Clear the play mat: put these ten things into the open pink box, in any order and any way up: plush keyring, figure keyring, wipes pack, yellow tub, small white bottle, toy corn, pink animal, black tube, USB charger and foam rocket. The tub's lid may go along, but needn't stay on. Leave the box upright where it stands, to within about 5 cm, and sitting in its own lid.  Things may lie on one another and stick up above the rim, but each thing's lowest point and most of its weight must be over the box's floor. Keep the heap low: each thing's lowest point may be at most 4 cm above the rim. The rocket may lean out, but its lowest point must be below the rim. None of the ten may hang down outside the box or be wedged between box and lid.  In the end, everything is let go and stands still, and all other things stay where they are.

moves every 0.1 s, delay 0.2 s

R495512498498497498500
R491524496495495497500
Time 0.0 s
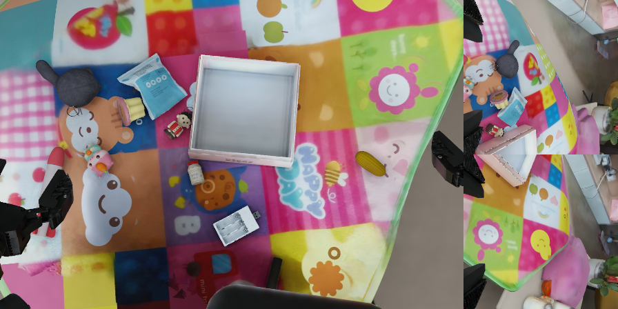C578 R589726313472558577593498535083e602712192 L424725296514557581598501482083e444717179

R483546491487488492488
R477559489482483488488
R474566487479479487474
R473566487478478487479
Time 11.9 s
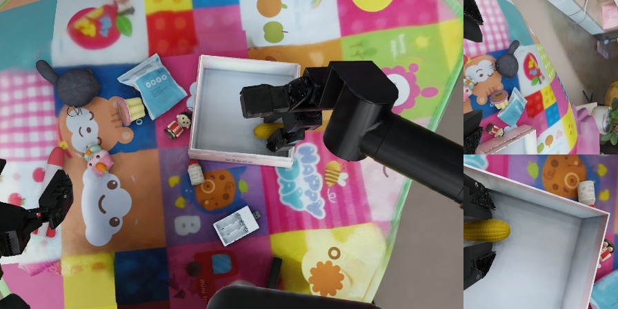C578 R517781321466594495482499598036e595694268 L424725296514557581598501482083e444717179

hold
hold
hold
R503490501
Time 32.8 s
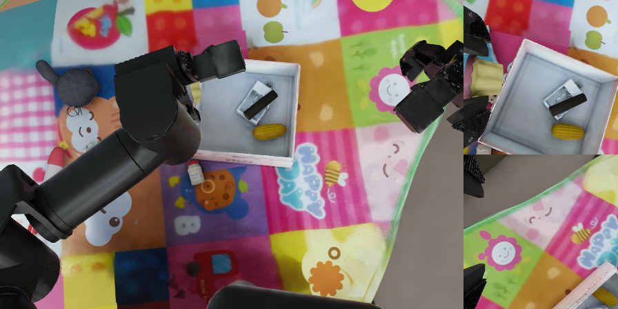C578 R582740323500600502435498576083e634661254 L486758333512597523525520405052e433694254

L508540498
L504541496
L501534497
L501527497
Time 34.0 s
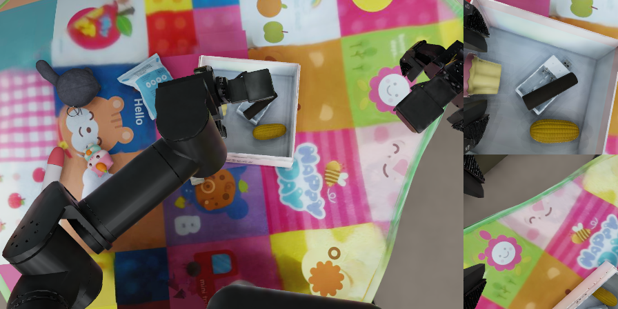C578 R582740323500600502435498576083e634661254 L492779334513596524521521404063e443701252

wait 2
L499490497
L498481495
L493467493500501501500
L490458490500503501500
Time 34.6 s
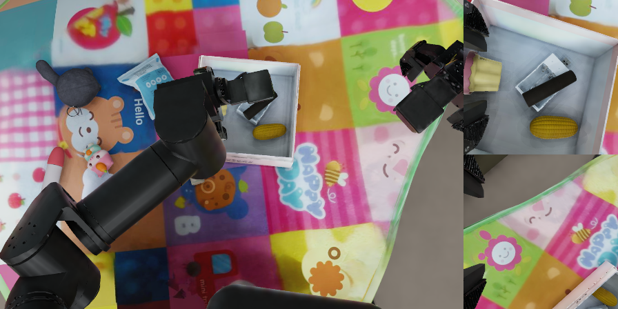C578 R582740323500600502435498576083e634661254 L492776332514596523521520404064e440700251

L479463487501516503500
L468474482501527505500
L458488479500532507500
L459494479500533507500
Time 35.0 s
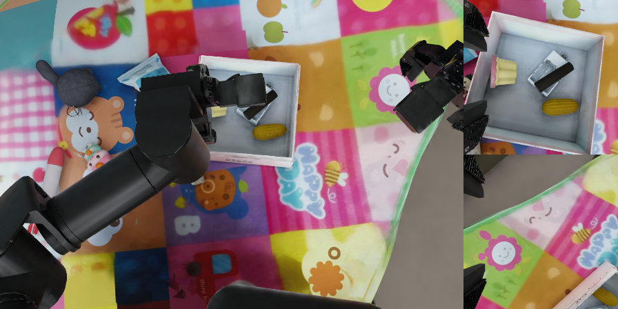C578 R582740323500600502435498576083e634661254 L485763326515597520500520402064e427694250

L458498479499533507494
L457500479499533506494
L456502480499533506492
L453504480499532507494
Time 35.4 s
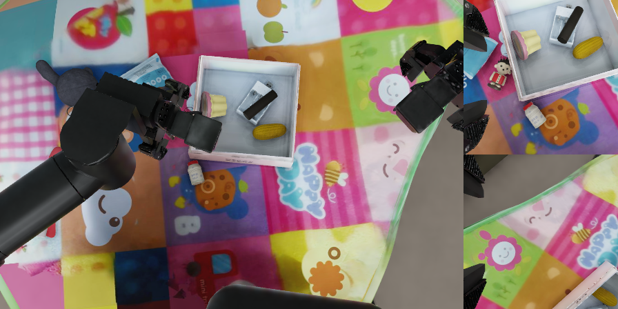C578 R582740323500600502435498576083e634661254 L470761317515598512452518414060e409685243

L452505479500533507493
L450506479500533506495
L447507478499533507494
L445507477499532507500
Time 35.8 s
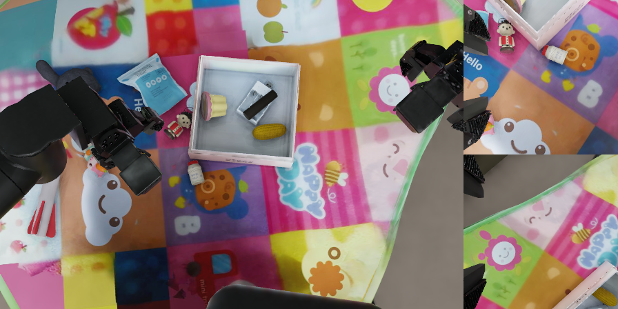C578 R582740323500600502435498576083e634661254 L453764307511599505416512447053e400677238

L442507475500531506500
L439507473500530506500
L439506472499525506500
L441504474500519505500
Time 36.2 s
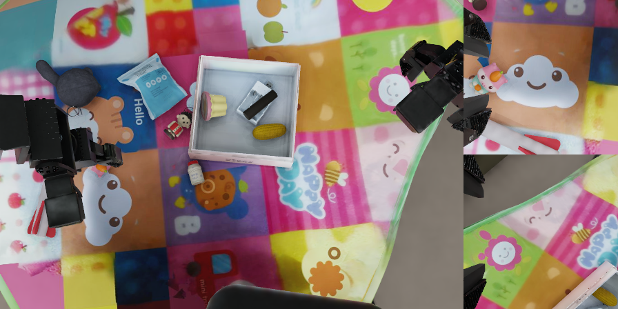C578 R582740323500600502435498576083e634661254 L431767296505600501400505491049e395671234

L454501481500510503500
L467500485500505502500
L487500493
L494500497
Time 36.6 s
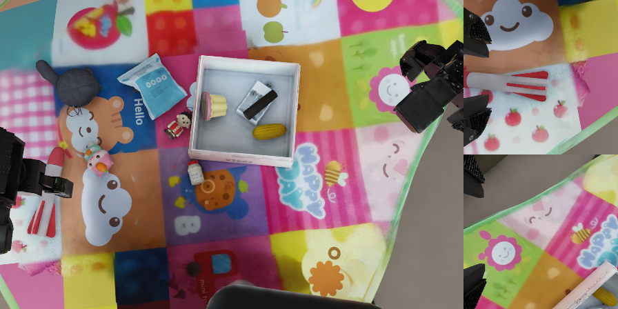C578 R582740323500600502435498576083e634661254 L413768288501600500400501510049e391667229

hold
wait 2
L499510500500502500500
L499519499500504500500
L499526498500504500500
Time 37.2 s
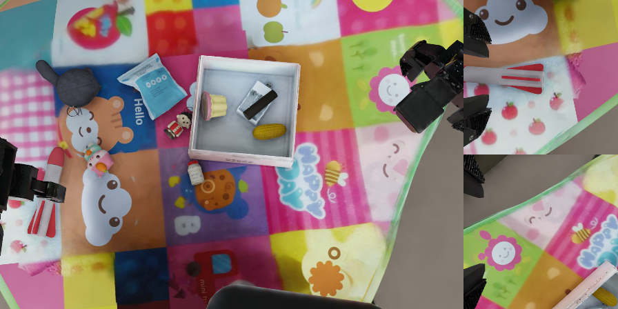C578 R582740323500600502435498576083e634661254 L411769287500600500401500511049e391667227

L500528498
L500525498
L500520498
L499514499
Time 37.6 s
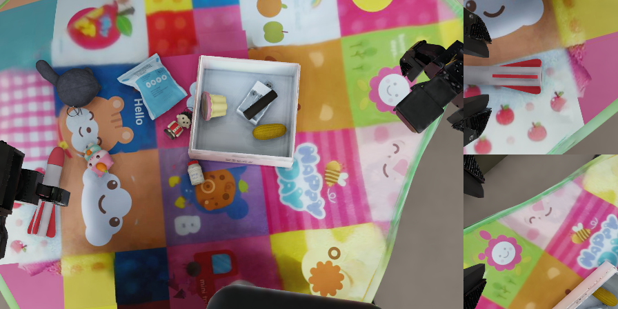C578 R582740323500600502435498576083e634661254 L411779287501600501401500515049e392670228

L500511499
L500507500499500501460
L500504499499500500460
L499502499500500500460
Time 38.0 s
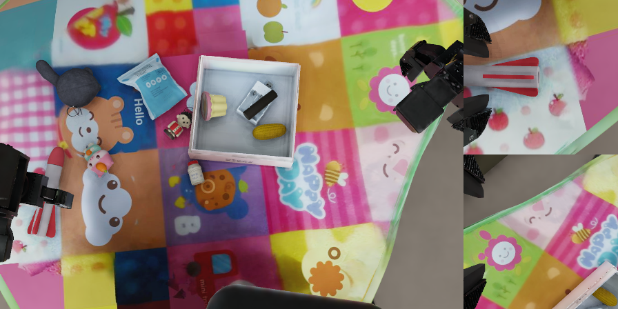C578 R582740323500600502435498576083e634661254 L411783287500600500401500515042e393673229

L498501500500500500474
L499501500500500501474
L499500500500500501474
hold
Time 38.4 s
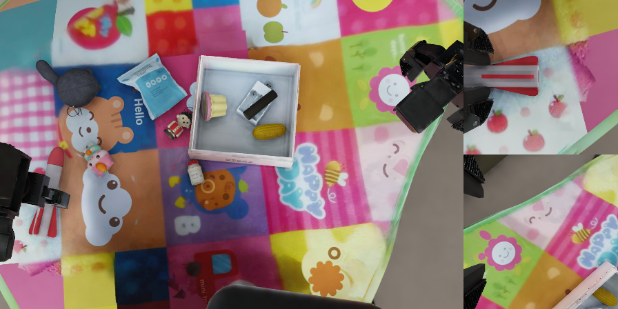C578 R582740323500600502435498576083e634661254 L411783287500600500401500515027e394673230

L501492500
L502483501500499500490
L515475510500492498490
L528472519499486496490
